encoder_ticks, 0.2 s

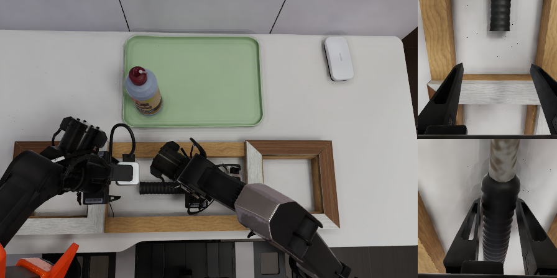R joints 57 127 -101 62 -1 146, 207 -16 20, -1 0 -100, -100 0 1, 33. L joints -28 94 -76 59 -17 61, 217 161 118, 0 -35 -94, -100 -1 0, 68. Camera 146 1 873, 21 -6 -98, -2 -100 6
2695,3489,899,2755,2040,3714,33,1731,3121,1181,2716,1859,2743,68

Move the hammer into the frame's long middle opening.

2697,3491,913,2738,2040,3716,66,1731,3121,1181,2716,1859,2743,67
